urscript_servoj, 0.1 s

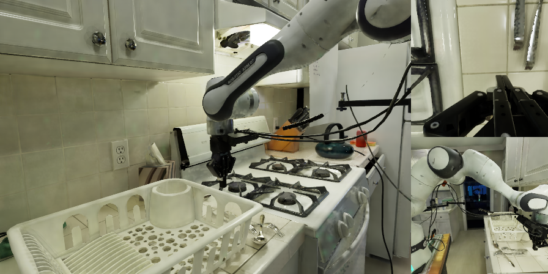R joints -8 42 -10 -83 7 124 -3, 683 -189 86, -5 1 -100, 27 96 0, 0. Camera 368 530 365, 46 -88 -15, -89 -46 -2
servoj([-0.1361, 0.7335, -0.1719, -1.4571, 0.1209, 2.1567, -0.0491])
rq_move(255)

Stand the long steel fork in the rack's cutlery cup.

servoj([-0.1361, 0.7335, -0.1719, -1.4571, 0.1209, 2.1553, -0.0491])
rq_move(168)
